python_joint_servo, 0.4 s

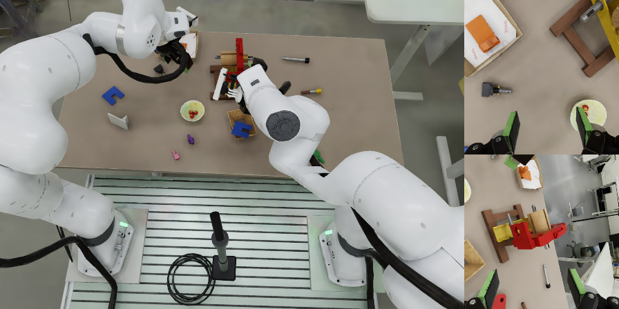R joints 7 -36 39 -154 -27 170 -6, 384 -47 235, 76 21 -62, 65 -23 72, 88. L joints -17 -6 -6 -129 -9 132 15, 498 178 138, 9 -16 -98, -52 -85 9, 77. Camera -204 -17 1076, 38 0 -92, 4 -100 1
right.servo_j([0.118, -0.636, 0.677, -2.694, -0.463, 2.972, -0.110])
right.gripper.move(0.088)
left.servo_j([-0.297, -0.100, -0.097, -2.244, -0.157, 2.308, 0.270])
left.gripper.move(0.077)

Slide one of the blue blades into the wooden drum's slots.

left.servo_j([-0.240, -0.158, -0.080, -2.348, -0.110, 2.338, 0.007])
left.gripper.move(0.076)
